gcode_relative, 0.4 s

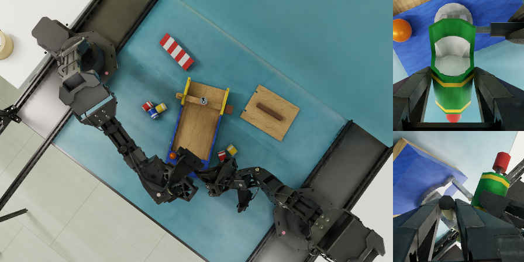R -82 -92 69, -49 64 -59, -73 7 68, 11. L -122 -28 81, 24 -2 -97, -3 -100 1, 33. Camera -27 -23 1068, 5 3 -100, 59 -81 0

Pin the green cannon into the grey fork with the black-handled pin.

T1 G91 G1 X0.2 Y10.4 Z0.1 A0.0 B0.0 C0.0 S0.0
T2 G91 G1 X0.2 Y0.3 Z-0.4 A0.1 B-0.1 C0.0 S0.0
